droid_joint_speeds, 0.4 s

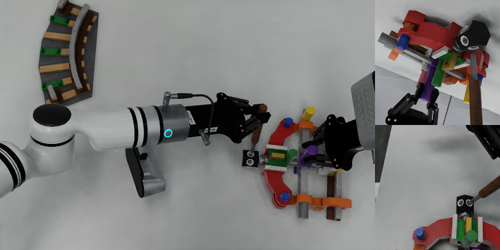R joints 37 73 43 64 -65 60 -90, 323 -196 98, -2 52 -86, 100 2 -1, 19. L joints -42 -111 136 47 -151 -37 -82, 373 -105 145, 23 -91 -33, 89 34 -30, 13. Camera 110 14 790, 35 0 -93, 0 -100 0

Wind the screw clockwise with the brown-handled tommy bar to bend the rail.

[0.00, 0.00, 0.00, 0.00, 0.00, 0.00, 0.00, 1.00, 0.02, -0.06, -0.03, -0.11, 0.00, -0.06, 0.09, 1.00]
